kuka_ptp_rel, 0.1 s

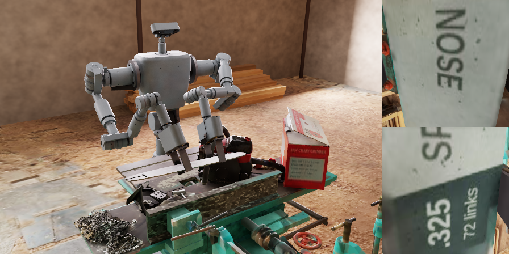R joints 152 -91 -92 -73 8 103 -87, 711 -231 223, 53 13 -84, 84 0 54, 71. L joints -155 -116 156 -48 -20 80 25, 707 -80 223, 56 -8 -83, -83 -2 -56, 87. Camera 1908 -841 891, -83 44 -34, 47 88 0

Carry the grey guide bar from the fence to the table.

R: GRIP(30.9)
L: PTP_REL {A1 -0.17, A2 0.20, A3 0.64, A4 0.18, A5 -0.65, A6 -0.34, A7 -0.28}
L: GRIP(87.9)
